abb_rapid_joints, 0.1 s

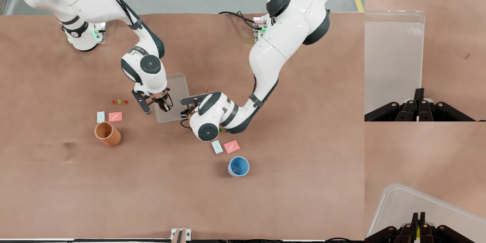R joints 37 30 8 -113 -6 143 106, 423 -82 50, 0 0 -100, -83 -56 0, 7. L joints -20 58 -26 -76 -6 105 132, 426 60 30, -60 -13 -79, -21 98 0, 2. Camera 866 32 1037, -35 -2 -94, 0 100 -2
T_ROB_R: MoveAbsJ [37.3,29.9,8.3,-113.0,-6.3,143.0,106.5], vmax, fine, tool0;
T_ROB_R: g_MoveTo 7.3;
T_ROB_L: MoveAbsJ [-19.6,57.6,-25.9,-75.9,-5.9,105.3,132.4], vmax, fine, tool0;
T_ROB_L: g_MoveTo 2.3;

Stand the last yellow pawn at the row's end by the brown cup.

T_ROB_R: MoveAbsJ [30.7,19.2,13.4,-119.6,-5.7,138.3,80.2], vmax, fine, tool0;
T_ROB_R: g_MoveTo 0.0;
T_ROB_L: g_MoveTo 0.0;
